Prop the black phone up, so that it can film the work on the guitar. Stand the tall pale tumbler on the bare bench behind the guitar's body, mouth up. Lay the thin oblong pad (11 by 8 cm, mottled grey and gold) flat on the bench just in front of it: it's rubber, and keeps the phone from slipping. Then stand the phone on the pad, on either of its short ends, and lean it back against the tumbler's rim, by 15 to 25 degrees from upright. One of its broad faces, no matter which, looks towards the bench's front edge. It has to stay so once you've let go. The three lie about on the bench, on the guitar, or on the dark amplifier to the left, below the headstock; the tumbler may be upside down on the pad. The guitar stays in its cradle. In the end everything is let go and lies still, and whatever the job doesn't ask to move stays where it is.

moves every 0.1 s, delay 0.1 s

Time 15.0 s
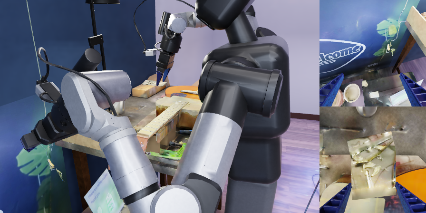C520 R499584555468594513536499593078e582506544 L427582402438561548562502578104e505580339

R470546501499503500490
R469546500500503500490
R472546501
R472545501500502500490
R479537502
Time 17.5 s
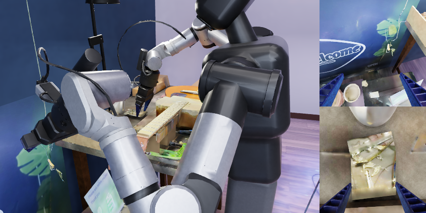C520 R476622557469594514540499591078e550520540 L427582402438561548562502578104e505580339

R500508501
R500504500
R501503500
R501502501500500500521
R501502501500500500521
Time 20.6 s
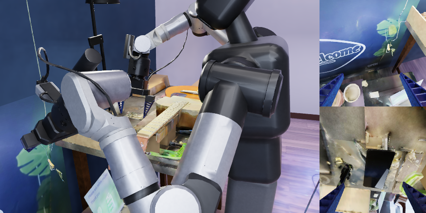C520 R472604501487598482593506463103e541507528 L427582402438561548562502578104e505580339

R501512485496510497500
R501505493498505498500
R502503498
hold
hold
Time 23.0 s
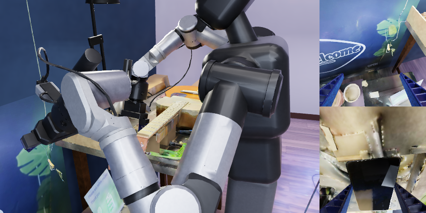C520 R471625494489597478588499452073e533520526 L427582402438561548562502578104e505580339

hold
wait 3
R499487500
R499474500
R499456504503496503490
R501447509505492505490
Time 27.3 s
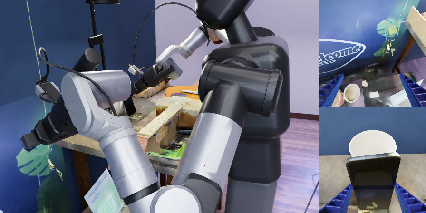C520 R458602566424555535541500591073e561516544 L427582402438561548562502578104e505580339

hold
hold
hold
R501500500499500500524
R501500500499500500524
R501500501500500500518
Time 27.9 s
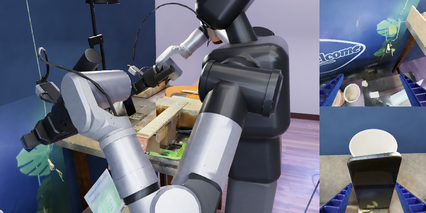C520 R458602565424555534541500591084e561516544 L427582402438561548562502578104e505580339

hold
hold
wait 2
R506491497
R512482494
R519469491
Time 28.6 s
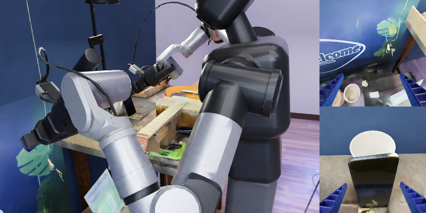C520 R459599565424555534541500591094e563514544 L427582402438561548562502578104e505580339

R524463488
R525458487
R524458486
R521463488
R518468489
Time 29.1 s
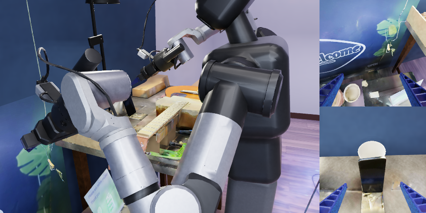C520 R471580560424555535541499591094e580505543 L427582402438561548562502578104e505580339

R513479493
R508486495
R504495498
R501499499
hold
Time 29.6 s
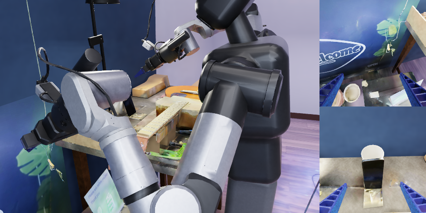C520 R476571558423554534541500591094e589505543 L427582402438561548562502578104e505580339

hold
hold
hold
hold
hold
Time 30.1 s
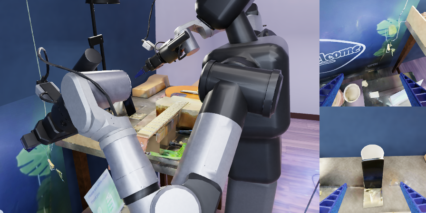C520 R476572558424555534541500591094e589505543 L427582402438561548562502578104e505580339

hold
hold
hold
hold
hold
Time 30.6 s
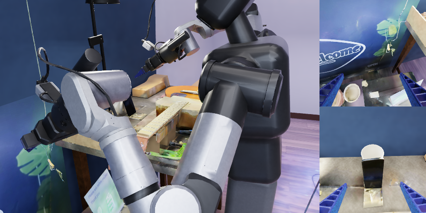C520 R476572558424555534541500591094e589505543 L427582402438561548562502578104e505580339

hold
hold
hold
hold
hold
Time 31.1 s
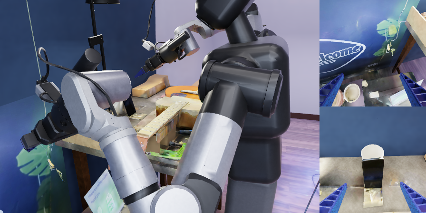C520 R476572558424555534541500591094e589505543 L427582402438561548562502578104e505580339

done
